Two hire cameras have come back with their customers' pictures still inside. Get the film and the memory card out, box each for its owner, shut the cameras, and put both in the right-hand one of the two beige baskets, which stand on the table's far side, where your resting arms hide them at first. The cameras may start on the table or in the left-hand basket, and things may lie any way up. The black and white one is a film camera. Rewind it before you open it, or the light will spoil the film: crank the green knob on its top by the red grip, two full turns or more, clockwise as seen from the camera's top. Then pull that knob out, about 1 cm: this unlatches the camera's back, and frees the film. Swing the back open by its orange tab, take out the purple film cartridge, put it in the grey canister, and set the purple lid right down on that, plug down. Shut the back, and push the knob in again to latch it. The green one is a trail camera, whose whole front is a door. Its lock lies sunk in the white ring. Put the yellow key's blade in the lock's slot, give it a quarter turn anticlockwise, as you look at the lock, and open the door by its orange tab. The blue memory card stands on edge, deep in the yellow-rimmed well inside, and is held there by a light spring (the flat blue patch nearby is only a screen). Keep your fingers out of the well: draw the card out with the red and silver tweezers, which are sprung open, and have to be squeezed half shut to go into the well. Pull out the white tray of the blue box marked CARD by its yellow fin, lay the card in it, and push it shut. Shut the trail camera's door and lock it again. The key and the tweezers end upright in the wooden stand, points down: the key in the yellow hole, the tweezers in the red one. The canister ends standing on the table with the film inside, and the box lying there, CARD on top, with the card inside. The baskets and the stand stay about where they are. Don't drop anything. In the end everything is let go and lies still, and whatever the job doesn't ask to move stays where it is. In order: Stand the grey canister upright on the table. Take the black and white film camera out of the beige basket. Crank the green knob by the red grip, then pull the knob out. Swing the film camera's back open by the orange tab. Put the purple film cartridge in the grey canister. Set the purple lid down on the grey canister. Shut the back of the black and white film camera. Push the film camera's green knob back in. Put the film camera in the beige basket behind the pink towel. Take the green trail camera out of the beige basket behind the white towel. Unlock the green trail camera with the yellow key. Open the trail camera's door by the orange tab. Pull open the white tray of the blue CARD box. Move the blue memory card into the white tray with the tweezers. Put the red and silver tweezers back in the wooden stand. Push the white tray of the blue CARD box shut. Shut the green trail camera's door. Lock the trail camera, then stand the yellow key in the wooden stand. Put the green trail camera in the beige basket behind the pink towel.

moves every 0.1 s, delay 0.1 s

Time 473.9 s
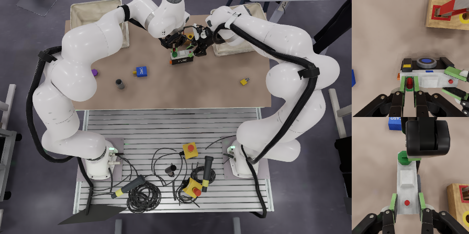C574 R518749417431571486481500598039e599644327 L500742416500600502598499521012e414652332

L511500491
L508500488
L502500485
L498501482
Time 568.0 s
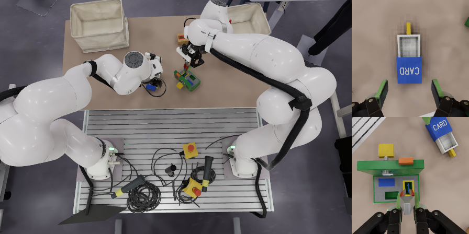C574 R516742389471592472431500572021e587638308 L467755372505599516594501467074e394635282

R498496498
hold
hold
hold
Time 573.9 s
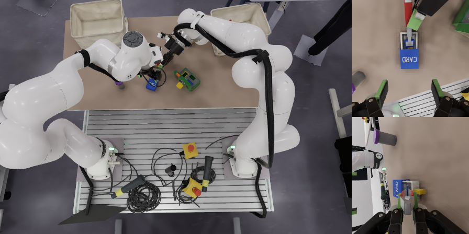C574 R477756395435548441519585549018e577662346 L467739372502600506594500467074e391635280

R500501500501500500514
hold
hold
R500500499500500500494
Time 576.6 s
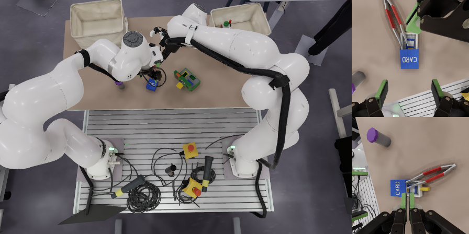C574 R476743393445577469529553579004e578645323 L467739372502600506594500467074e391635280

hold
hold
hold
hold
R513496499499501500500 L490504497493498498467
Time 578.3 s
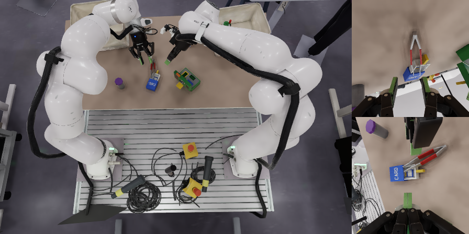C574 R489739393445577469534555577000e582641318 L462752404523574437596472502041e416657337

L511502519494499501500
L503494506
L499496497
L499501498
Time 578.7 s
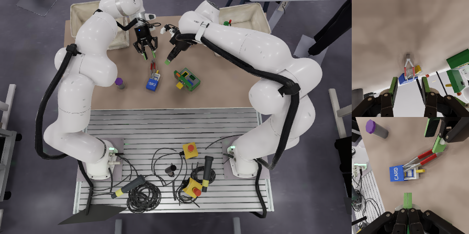C574 R489739394445577469534555577000e583641318 L466754411525568431596471506041e418672350

L500504500
L500502500
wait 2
R514500500498502499500 L501507495498500501500
R528500500497503499500 L503513490497499501500
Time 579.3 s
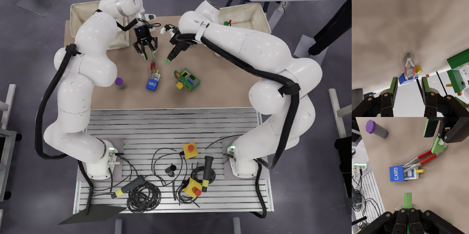C574 R489739394445577469534555576000e583641317 L466755411525568431596471506041e418671349

R537500498496504498500 L505516486
R534499497497504498500 L505514487
R534500496496506497500 L504509488
R540500497494508497500 L503508489
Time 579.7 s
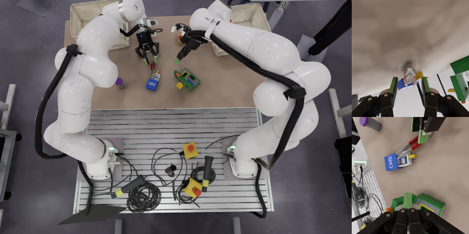C574 R503739394445577469540558571000e586639314 L467760406525566429596472507041e419670349

R554500497492511496500 L501505494
R561500497490513495500 L500502498
R556500496493509495500 L499499501500500500460
R545499496496504497500 L499499500500500500460
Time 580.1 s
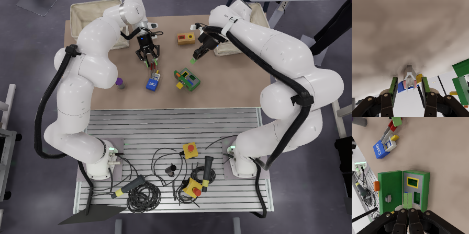C574 R525739395444577469554563556000e591637309 L468762404525566430596472508040e420669347

R534500497498502498500 L500500499499500500460
R534501497 L500500499499500500470
R534501497 L500500500500500500480
R533500497 L500500500500500500483
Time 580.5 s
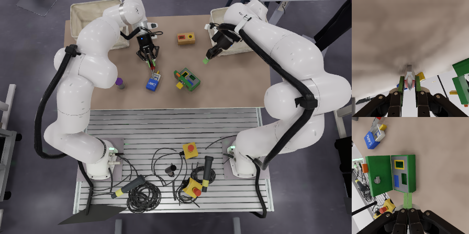C574 R540738395444577469557563553000e594637307 L468762404525566429596472508017e420669347

R520500497 L501487500500500501483
R506500498 L501473500500500501483
R497501498 L511468511513499504490
L520476521525497507490
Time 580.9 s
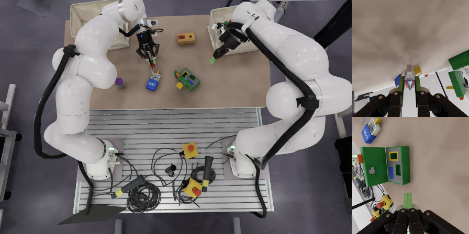C574 R546738395444577468557563553000e595637306 L469755405525568432596472507017e420666345

L531476524533496509490
L532473524533496509490
L531469531534495508490
L532467532534495508490
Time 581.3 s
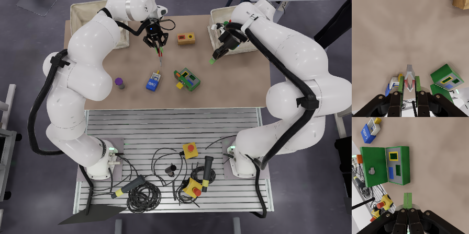C574 R546739395445577468557563553000e595637306 L481743418517594471598483502017e422653330

L533468532534495507490
L532469532534495507490
L530478531534494506490
L529483531534494506490
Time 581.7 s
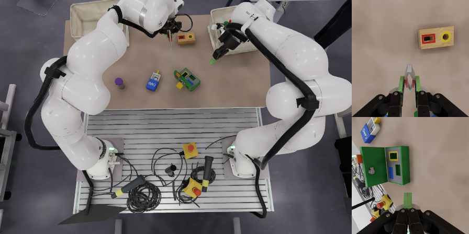C574 R546739395445577468557563553000e595636306 L495729432507598520600493503017e425648319

L527497528535495506490
L524505528535495506490
L519515520529496503490
L513516515522497502490
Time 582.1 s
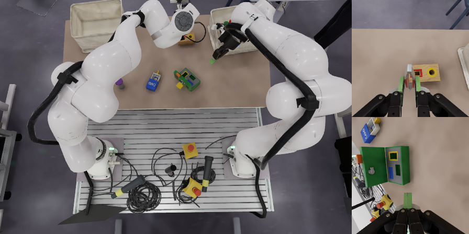C574 R546739395445577468557563553000e595636306 L506728443495578563600499508016e432651315

L506518512518498502490
L507523510519498502490
L506517505512499501490
L503504502504499500490
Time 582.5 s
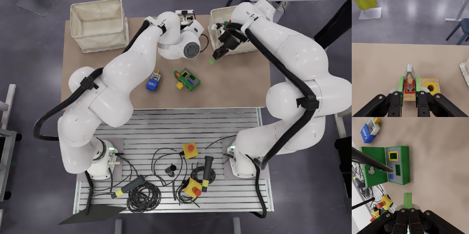C574 R546739395445577468557563553000e595636306 L509737447490559580599501511016e442656314

L498492503
L497495502
L501503498
L501501499
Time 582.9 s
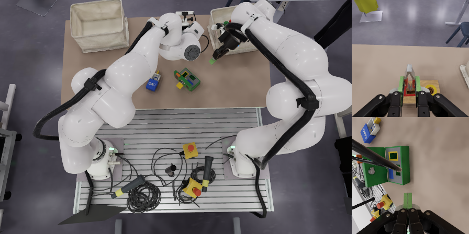C574 R546739395445577468557563553000e595636306 L509736448490558581599500512016e443657313

hold
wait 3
L501501501499498499490
L501502503498496499490
L501505503498497499490
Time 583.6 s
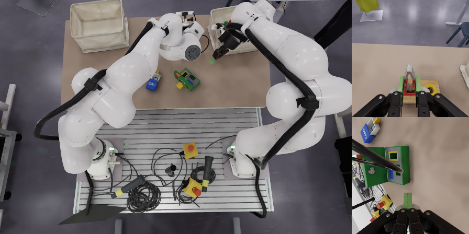C574 R546739395445577468557563553000e595636306 L509736448489559580599500514017e444657313

L502508502
L501508500
L501507500
L500507501
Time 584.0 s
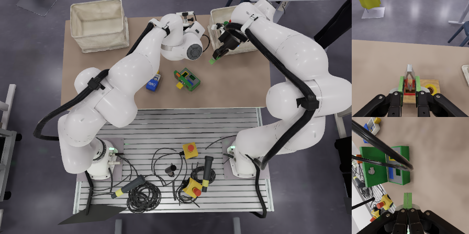C574 R546739395445577468557563553000e595636306 L509739448488560579599499516017e445659314

L500508501
L500508501
L501507501
L500507500
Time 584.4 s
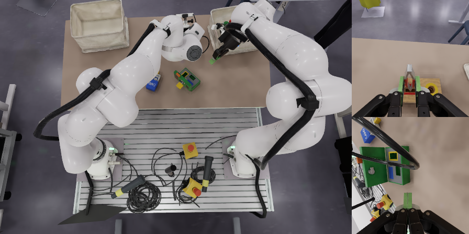C574 R546739395445577468557563553000e595636306 L509742448488560579599499516017e446660315

L500507501
L500507501
L501507501
L501504500
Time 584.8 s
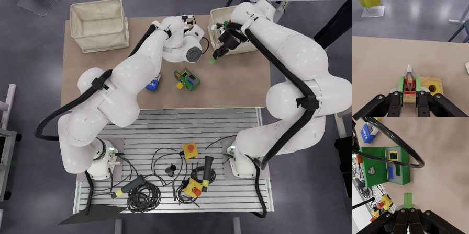C574 R546739395445577468557563553000e595636306 L509744448488560579599499516017e447661315

L500500500
hold
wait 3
L500500500500500500525
L500500499500500500525
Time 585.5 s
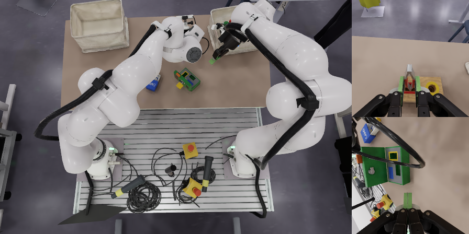C574 R546739395445577468557563553000e595636306 L509744448488560579599499516017e447661315

L500501499500500500525
L500501500500500500517
L500487493500500500508
L501473487
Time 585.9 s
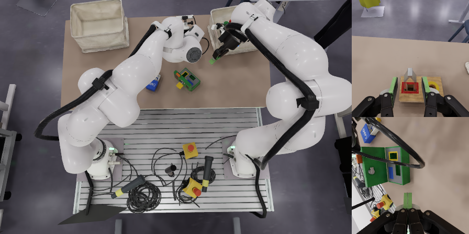C574 R546739395445577468557563553000e595636306 L509744448488560579599499515041e446660314

L493474473498501501532
L485487466495503502532
L473507456491506502529
L467511451489508503520
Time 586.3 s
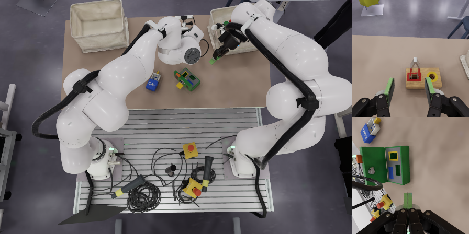C574 R546739395445577468557563553000e595636306 L507736437490563577599501512058e437651309

L463515446487511503511
L465514446486512503500
L466514447483516502500
L465514446480519502500
